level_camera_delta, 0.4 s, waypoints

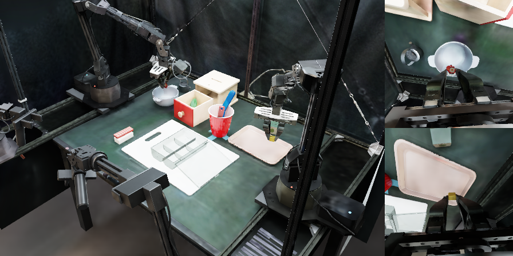R 297 829 1095, 0 100 -2, 94 0 -34, 19. L -127 805 1460, 1 100 9, -46 8 -88, 23. Camera 891, 0 58 81, 100 0 0

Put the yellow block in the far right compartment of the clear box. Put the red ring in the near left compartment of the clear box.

R499492508503500500481 L507493500499501497477
